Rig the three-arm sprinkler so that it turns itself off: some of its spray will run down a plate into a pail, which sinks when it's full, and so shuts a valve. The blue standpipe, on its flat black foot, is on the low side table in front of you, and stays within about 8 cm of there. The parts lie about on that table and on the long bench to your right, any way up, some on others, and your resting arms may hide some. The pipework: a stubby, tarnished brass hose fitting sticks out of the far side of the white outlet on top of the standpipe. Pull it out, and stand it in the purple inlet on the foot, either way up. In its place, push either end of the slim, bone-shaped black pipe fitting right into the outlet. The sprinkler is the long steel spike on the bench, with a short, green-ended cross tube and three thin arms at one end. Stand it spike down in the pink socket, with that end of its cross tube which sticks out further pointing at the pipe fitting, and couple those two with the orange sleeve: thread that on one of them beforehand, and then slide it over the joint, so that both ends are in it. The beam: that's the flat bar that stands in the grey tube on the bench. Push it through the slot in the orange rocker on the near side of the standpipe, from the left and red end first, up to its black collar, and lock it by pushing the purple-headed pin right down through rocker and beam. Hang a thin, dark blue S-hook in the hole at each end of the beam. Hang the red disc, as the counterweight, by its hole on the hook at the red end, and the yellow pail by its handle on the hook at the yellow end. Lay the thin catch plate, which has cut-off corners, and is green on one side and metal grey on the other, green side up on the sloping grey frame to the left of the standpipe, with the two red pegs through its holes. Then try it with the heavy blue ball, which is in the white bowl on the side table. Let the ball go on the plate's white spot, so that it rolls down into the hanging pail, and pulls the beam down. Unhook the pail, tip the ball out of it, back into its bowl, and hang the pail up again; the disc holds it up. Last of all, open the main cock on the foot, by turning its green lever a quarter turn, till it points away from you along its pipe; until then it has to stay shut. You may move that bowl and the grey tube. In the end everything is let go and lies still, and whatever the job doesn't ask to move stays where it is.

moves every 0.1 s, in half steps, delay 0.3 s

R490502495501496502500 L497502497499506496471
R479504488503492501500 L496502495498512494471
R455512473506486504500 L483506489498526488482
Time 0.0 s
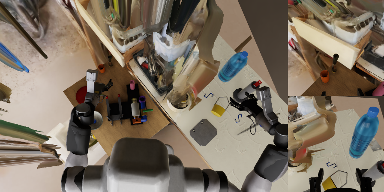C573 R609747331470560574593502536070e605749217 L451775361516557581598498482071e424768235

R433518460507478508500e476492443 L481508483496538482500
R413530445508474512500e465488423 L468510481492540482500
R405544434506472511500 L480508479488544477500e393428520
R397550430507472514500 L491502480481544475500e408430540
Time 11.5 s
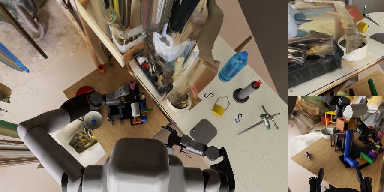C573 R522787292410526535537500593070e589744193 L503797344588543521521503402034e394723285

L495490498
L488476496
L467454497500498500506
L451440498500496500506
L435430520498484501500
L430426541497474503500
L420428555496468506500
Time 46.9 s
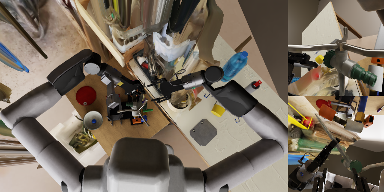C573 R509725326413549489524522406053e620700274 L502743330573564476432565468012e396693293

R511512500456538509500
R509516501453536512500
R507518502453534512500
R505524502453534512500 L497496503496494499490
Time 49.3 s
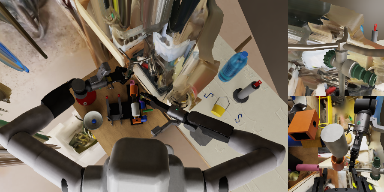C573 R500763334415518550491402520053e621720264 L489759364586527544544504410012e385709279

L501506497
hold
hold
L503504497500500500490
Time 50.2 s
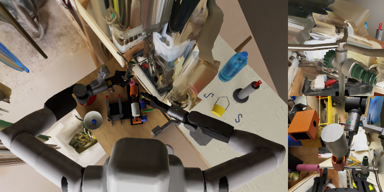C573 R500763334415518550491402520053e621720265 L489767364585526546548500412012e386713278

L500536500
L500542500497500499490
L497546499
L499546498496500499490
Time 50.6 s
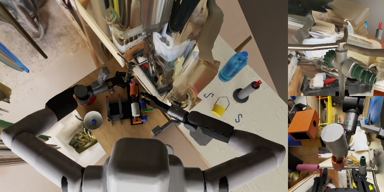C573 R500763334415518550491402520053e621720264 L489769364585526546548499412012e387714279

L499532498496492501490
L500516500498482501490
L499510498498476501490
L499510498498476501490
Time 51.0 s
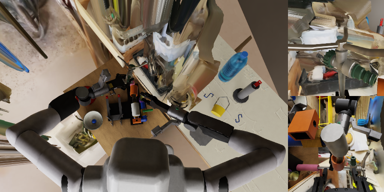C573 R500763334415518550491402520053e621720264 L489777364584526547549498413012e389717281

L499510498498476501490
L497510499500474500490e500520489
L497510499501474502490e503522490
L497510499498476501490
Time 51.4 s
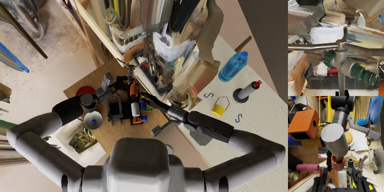C573 R500763334415518550491402520053e621720264 L489779364575527560563497422012e388719280

L499508498500478500490
L499510498503480501490
L499514498503490501490
L499516498
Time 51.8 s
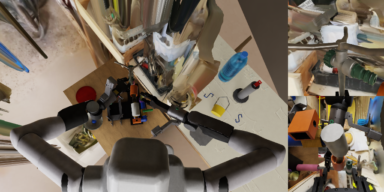C573 R500763334415518550491402520053e621720264 L488780365563527573576498435012e389723279

L500512500
L500506500
hold
hold
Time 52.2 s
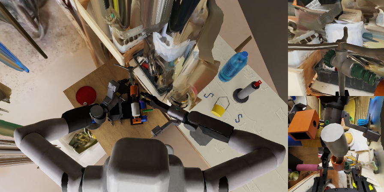C573 R500763334415518550491402520053e621720265 L488782364558526577580499440012e391725279

R493504505503500501500
R484506510504498501500
R471512514
R462514519503496501500
R458510519
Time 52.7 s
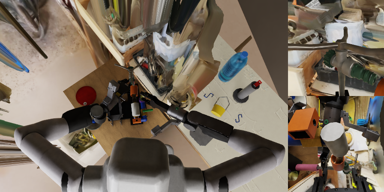C573 R499763335415518550491402519053e620721266 L488783364558526577580499440012e391725279

R460506518
R467504516
R475504513
R486502507500500500460
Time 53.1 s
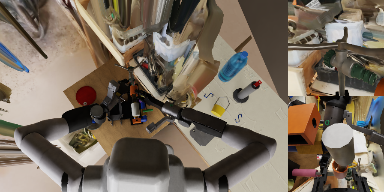C573 R492765339414517549491402517053e616725271 L488783364558526577580499440012e391725279

R494500502500500500460
R498498501500500500460
R500502500500500500464
R500502500500500500464
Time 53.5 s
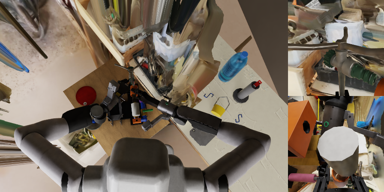C573 R488766341414516548491402517039e613727275 L488783364558526577580499440012e391725279

R500502500500500500464
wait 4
R500500500504498499490
R499496498510496499490
R499492496515494501490
R498488494518492504490
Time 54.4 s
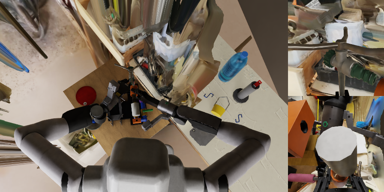C573 R488766341414516548491402517037e613727275 L488783364558526577580499440012e391725279

R498488494520490504490
R498490494520490502490
R497492497515494501490
R497492497511494502490
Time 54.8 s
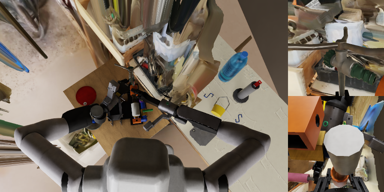C573 R488764340412509546491400504037e613727275 L488783364558526577580499440012e391725279

R499496496506496500490
hold
hold
hold
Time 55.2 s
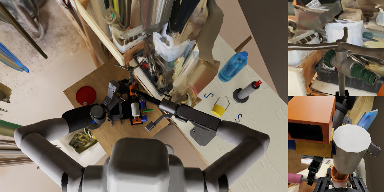C573 R488762340410504542493400494037e612728276 L488783364558526577580499440012e391725279

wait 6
R498498507
R498498513502498499490
R499498522
R500498530
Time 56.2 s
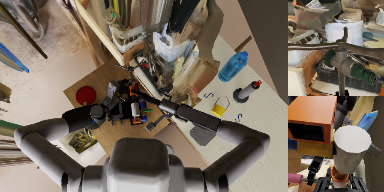C573 R488762340409504542492401493036e612728276 L488783364558526577580499440012e391725279

R498498530
R497498535
R500498523494502500490
R501500515485502499490
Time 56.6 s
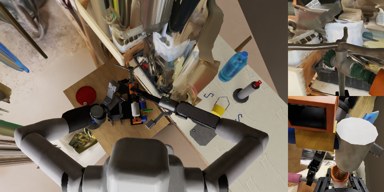C573 R487763343409505541492401492036e611728278 L488783364558526577580499440012e391725279

R503500508484500497490
R504500505486500496490
R504500505491502499490
R504502505
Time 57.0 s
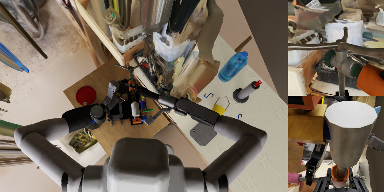C573 R486762346409507540491400499036e610728279 L488783364558526577580499440012e391725279

R503502503
R503502503
R501502504
R501502504
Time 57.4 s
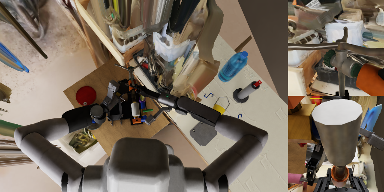C573 R487762346409510540491401504036e610727279 L488783364558526577580499440012e391725279

R501502504
R501502504
R501502504
R503502503
R503502503
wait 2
R503502501500500500514 L500500500500500500519
R503502501500500500511 L500500500500500500519
R501502502500500500509 L500500500500500500515
hold
R497498497
R496496495
R497496497
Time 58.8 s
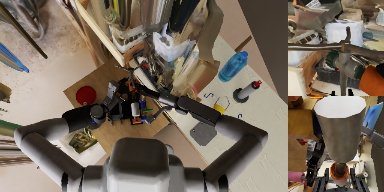C573 R487763347409511541490401504046e610727279 L488783365558526577580499440029e391725279

R497496497
R497498497
R497498497
R499498496
R499498498
R499496498
R499496498
R497498499
R497496497
R497496499
R499496498
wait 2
R497498499
R497498499
R510498492 L492496488
R521498488 L484492478
R547496477 L463488460500504500500
R567492468 L446486447498508501500
R562480476500504500486 L417484444497520503500
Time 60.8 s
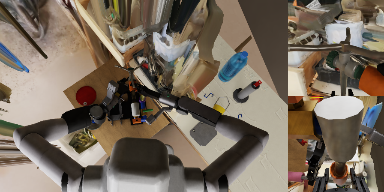C573 R488763346409510540491401504046e612726278 L487782363558526577580499440029e389724278

R547470488499506503486 L401478447498530505500
R546448499493512509491 L377474456498532507500
R556434508487518511500 L372472454498536507500
R579434509479522514500 L368474455499534509500
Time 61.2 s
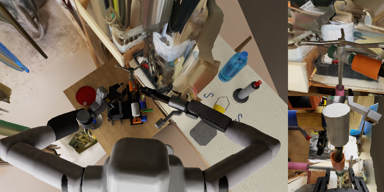C573 R499760342410510541491401505038e618721270 L476779352568527569571499430029e381716266

R601438510474526516500 L370472456501534508500
R617448508469528515500 L386474463500530506500
R620452503469528515500 L399480472500524506500
R623458502469528513500 L435486482499516504500
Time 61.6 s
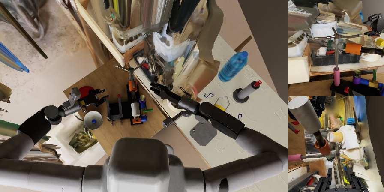C573 R513749343415508552502402519033e624713258 L453774340583531546548499412029e375704251

R624462504467528514500 L457490492501508502500
R626466503467528514500 L482494496
R628468502467528514500 L492498501
R628470502464530512500e481430433
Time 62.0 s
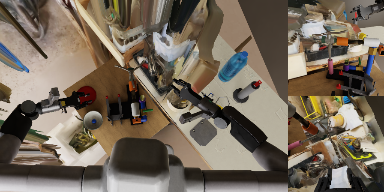C573 R537740344426514565520411542033e628700240 L436770334589534531533500406029e375702247

R630474503464530512500e479432446
R628490498462526511500
R631488499462528513500
R632486503464528512500
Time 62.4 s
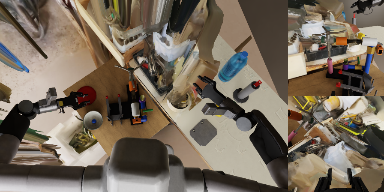C573 R563734344438525574540429558033e626689224 L435770333589534530532500405029e375702247

R632486501464528512500
R632490501464528512500
R630492502464526512500
R630498503464526512500
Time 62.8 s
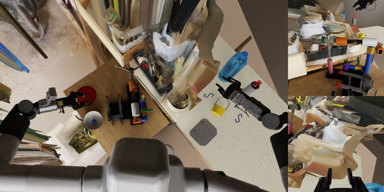C573 R589733344448541575559453566033e623682218 L435769333589534530532500405029e375702247

R628502504467526514500
R623512502467524514500
R621522502466522512500
R599534504474518509500
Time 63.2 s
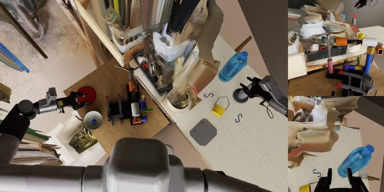C573 R615733343457557570574478563033e624682220 L435769333589534530532500405029e375702247

R576542505482514508500
R543542502489506506500
R522532503494504502500
R507518502
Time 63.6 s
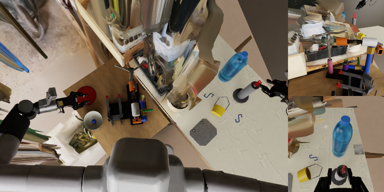C573 R637738342462569562584497555033e627687229 L435769333589534530532500405029e375702247

R501506502
hold
hold
hold
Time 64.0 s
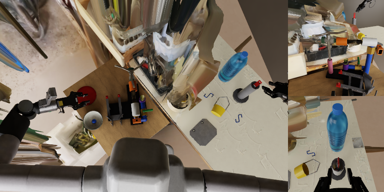C573 R642743343462571560585501553033e628691233 L435769333589534530532500405029e375702247

R494508508500498500500
R488516515500494500500
R481526524501494502500
R478530529503496501500
R479530526
R483526519
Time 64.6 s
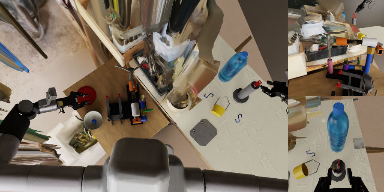C573 R640745345461571559584501554033e628693235 L435769333589534530532500405029e375702247

R489516510498498501467
R494506502498498501467
R499498503500500500480
hold
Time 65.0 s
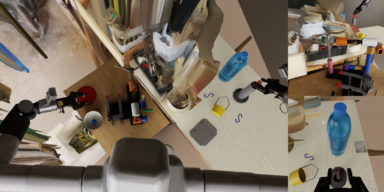C573 R637751349460570559583501556026e629696238 L435769333589534530532500405029e375702247

hold
hold
hold
hold
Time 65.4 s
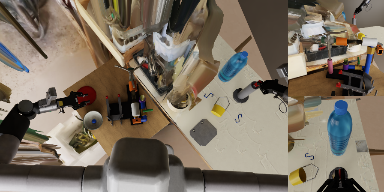C573 R637751349460571558583501556003e629697238 L435769333589534530532500405029e375702247

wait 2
R499486498 L508496493502504499500
R497472499501500497498 L516490486501506497500
R495440498502500495498 L533474472506514492500
R495418498502500495498 L543462460508518487500
R494404500504500494498 L536448456507516485500
R492404501504500494498 L524438454506514485500
R482410498506498492498 L539436472506514487500
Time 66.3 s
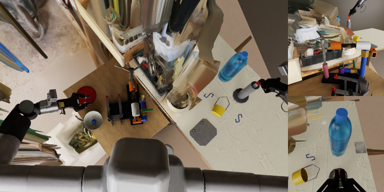C573 R636744349462572558583499555003e628695237 L439766329592529525526502403029e375701246

R475414496506498487498 L561438487506516487500
R472430493506498485498e495466479 L590436484505524483500
R470440493506498487498e493462475 L606436476504528482500
R461466486503500478498 L601444473504526482500
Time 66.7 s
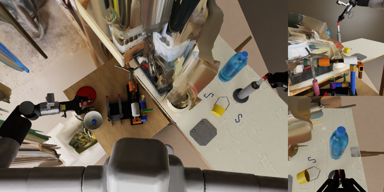C573 R634726348466572560583493555003e628693235 L446754322597519516516504401029e375700244

R445474483507500472498 L587452476503522484500
R435474476508498468498 L560470483500514489500
R432472475508498468498 L538480489502510493500
R443474482506496481498 L518492496
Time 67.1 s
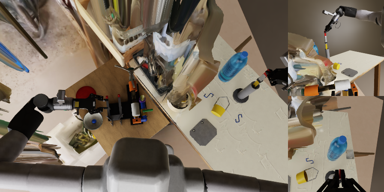C573 R627715347476573564581479554003e627687229 L465742318600507500500505400029e375702250

R455476486506496492498 L508496497
R454462489508492506498e502520489
R438448486512486517498e503528490
R418436482514480529498
